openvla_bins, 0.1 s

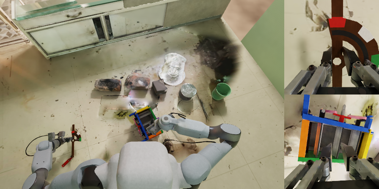R 66 249 1248, -28 24 93, -61 -80 2, 19. L -614 380 1379, 22 3 98, 96 -19 -21, 20. Camera 1509, 2 -41 -91

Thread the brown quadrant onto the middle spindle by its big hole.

128 128 128 128 128 128 49 139 126 128 131 134 126 13
